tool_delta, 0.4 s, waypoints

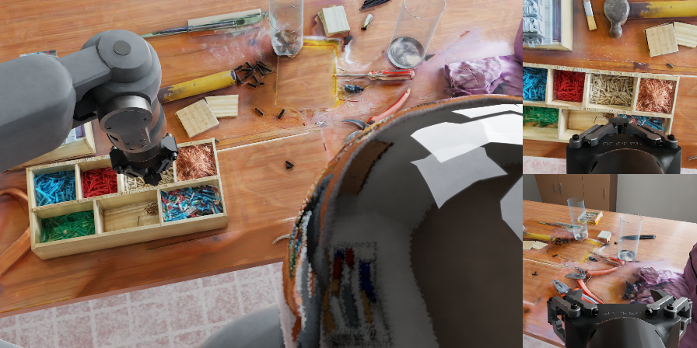R 343 855 403, -38 57 73, 88 -1 47, 102. L -163 920 378, -1 100 0, 96 1 27, 1. Camera 1009, 0 92 39, 100 0 0

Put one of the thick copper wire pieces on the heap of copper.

L518544504499500499499
